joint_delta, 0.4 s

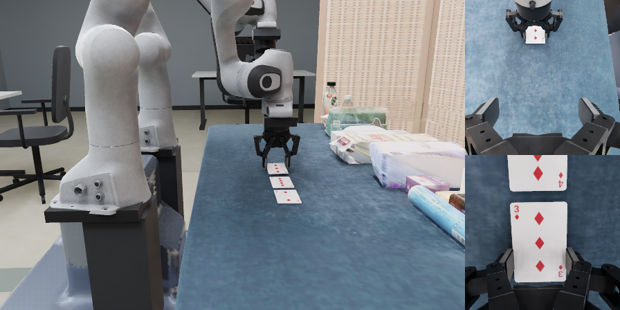R joints 27 22 5 -141 -6 163 81, 400 4 19, 0 0 -100, -100 -1 0, 53. L joints -2 -20 12 -151 -28 123 72, 387 226 241, -1 -47 -88, -100 0 0, 85. Camera 265 -1096 366, 0 96 -28, 100 -1 -1

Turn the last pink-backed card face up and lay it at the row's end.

R500501497499499499500460 L502500500500499503498499
